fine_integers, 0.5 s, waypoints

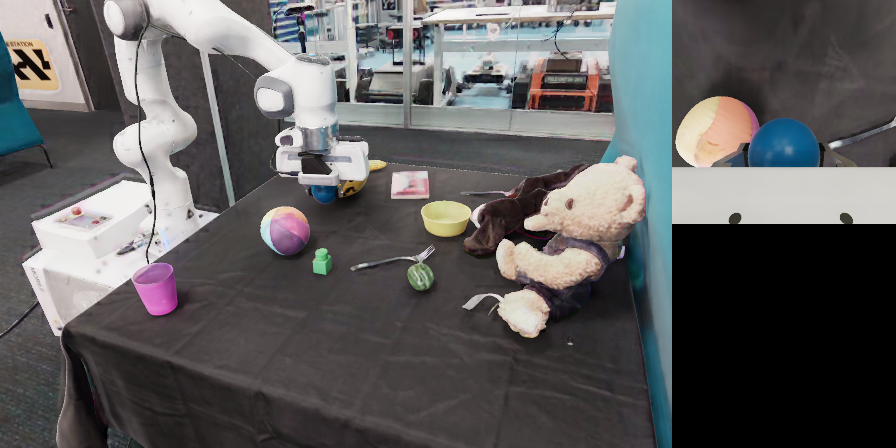R 543 -64 147, -1 -1 -100, 98 18 -1, 51. Camera 1008 -893 571, -42 78 -47, 90 43 -7
54264,-6396,14668,-20127,-24119,244,5063

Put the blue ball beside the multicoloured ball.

48435,-20220,13216,-23963,-20238,6,4618
